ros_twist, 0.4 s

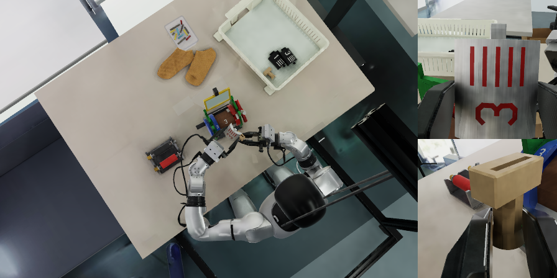R 277 -3 122, 59 81 -3, 78 -58 -23, 16. L 303 30 200, 23 -97 -3, -97 -23 -2, 50. Camera 188 191 1474, 11 -7 -99, -55 -84 0

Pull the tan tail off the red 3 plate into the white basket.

right_twist: {linear: {x: 0.097, y: -0.194, z: 0.065}, angular: {x: -0.39, y: 0.31, z: -0.55}}
right_gripper: {position: 0.000}
left_twist: {linear: {x: 0.042, y: -0.029, z: -0.033}, angular: {x: 0.86, y: -0.26, z: -0.14}}
left_gripper: {position: 0.038}
